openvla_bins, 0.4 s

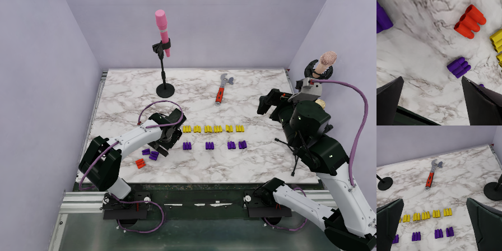R 289 -86 683, 3 -77 63, 98 14 13, 87. L -80 93 953, -11 26 96, 57 -78 27, 77. Camera 947, 0 -51 -86

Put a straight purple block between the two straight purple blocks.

128 128 128 128 128 128 255 89 133 130 110 114 100 226
